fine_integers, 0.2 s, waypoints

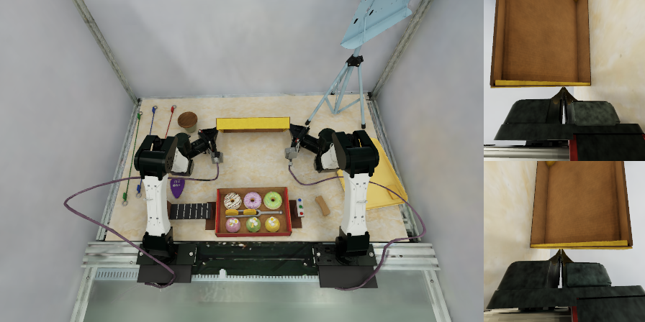R 509 -154 78, 56 83 -4, 5 1 100, 0. L 503 152 74, 58 -81 -6, -9 1 -100, 0. Camera -162 0 960, 50 4 -87, 1 -100 -4
50869,-15391,7817,6218,19243,18773,0,50344,15159,7364,-6945,19283,-18543,0

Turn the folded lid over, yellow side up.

48665,-15806,6408,9636,20813,18675,13,47781,14347,6356,-9686,20890,-18634,36
